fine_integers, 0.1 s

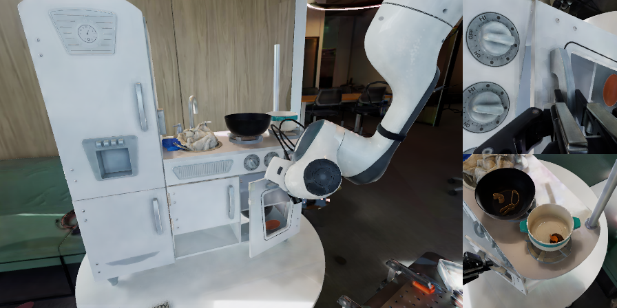R 514 52 115, 76 -44 -47, -54 -5 -84, 17. Camera -5 536 453, 83 -45 -31, -48 -87 -3
51425,5186,11522,-15218,18754,-13625,1733

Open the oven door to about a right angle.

49346,4229,11632,-16337,17241,-12820,766
